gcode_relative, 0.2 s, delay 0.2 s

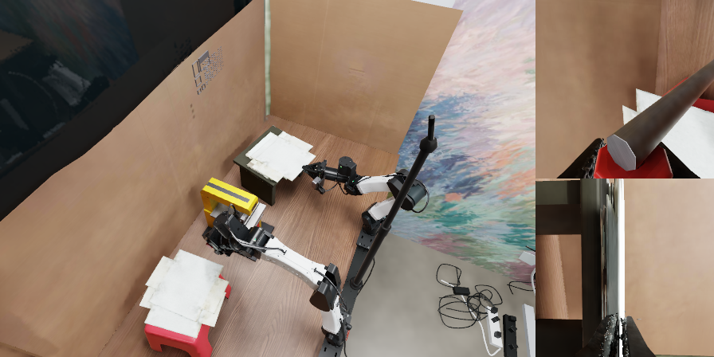R 359 -302 232, 99 14 -4, 4 -1 100, 2. L 514 219 335, 76 -2 -64, -64 1 -77, 29. Camera 106 617 1367, 26 -55 -79, -90 -43 0

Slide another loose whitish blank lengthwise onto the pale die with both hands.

T1 G91 G1 X0.4 Y0.3 Z0.0 A0.0 B0.2 C0.0 S0.0
T2 G91 G1 X0.0 Y0.0 Z0.0 A0.0 B0.0 C0.0 S28.2
